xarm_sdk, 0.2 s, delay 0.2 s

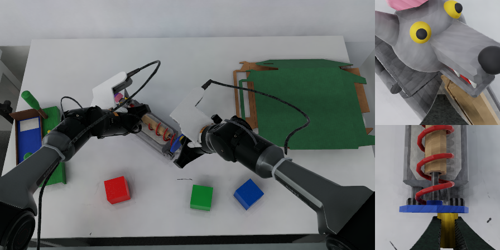R 303 10 104, 31 40 -86, 79 -62 0, 13. L 365 141 77, 38 -29 -88, 30 -86 41, 0. Camera 4 -3 850, 42 1 -91, 0 -100 -1
right.set_servo_cartesian([302.8, 9.6, 104.0, -180.0, -30.3, 51.7])
right.set_gripper_position(119)
left.set_servo_cartesian([364.9, 140.6, 77.2, 155.0, -13.9, 25.4])
left.set_gripper_position(0)

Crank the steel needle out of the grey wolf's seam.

right.set_servo_cartesian([276.6, 20.0, 86.9, -179.6, -29.3, 51.6])
right.set_gripper_position(0)
left.set_servo_cartesian([349.9, 143.5, 56.4, 158.0, -10.3, 24.2])
